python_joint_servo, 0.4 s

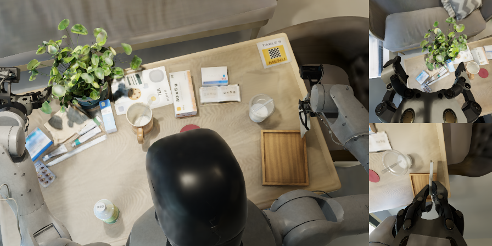R joints -107 -12 109 -110 -13 31 73, 352 -470 200, 23 -7 -97, -24 -97 1, 8. L joints 56 -62 -101 -103 50 -14 -78, 559 359 381, 80 -18 -57, -24 -97 -3, 121. Camera -34 44 1607, 29 -7 -95, -24 -97 0
right.servo_j([-1.865, -0.211, 1.899, -1.915, -0.225, 0.537, 1.266])
right.gripper.move(0.008)
left.servo_j([0.976, -1.081, -1.760, -1.804, 0.879, -0.251, -1.355])
left.gripper.move(0.121)

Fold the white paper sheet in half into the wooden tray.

right.servo_j([-2.198, -0.494, 2.241, -2.131, -0.432, 0.507, 1.386])
right.gripper.move(0.000)
